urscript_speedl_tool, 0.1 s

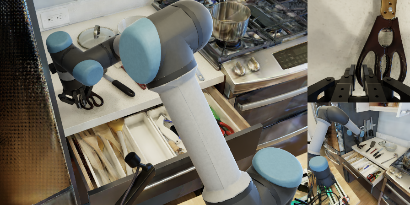R -258 940 990, 8 99 13, 83 -14 53, 10. Camera 982, 0 69 73, 100 0 0

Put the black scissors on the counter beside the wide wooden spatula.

speedl(in_tool([-0.001, -0.005, 0.037, 0.00, 0.00, 0.00]), a=5)
rq_move(255)
